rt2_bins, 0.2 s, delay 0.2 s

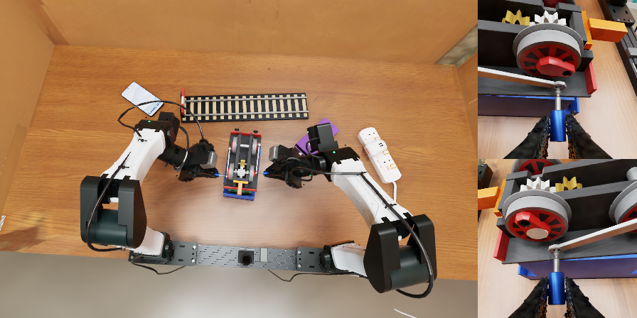R 241 -57 127, -4 80 -60, 98 -8 -17, 11. L 232 111 127, -19 -77 -61, -98 10 18, 11. Camera 28 31 901, 31 1 -95, 5 -100 1

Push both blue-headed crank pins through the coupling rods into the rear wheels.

0 128 128 128 128 128 128 255 128 128 128 128 128 128 255
